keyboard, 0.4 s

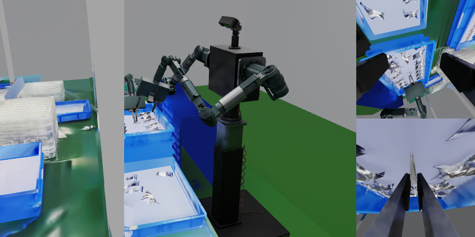R -273 748 2023, 16 87 -46, 95 0 31, 9. L -173 551 1689, -40 90 19, -91 -36 -20, 80. Camera 949, 0 34 94, 100 0 0

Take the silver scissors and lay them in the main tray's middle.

R> d1 f5 s2 k1 q1 x9
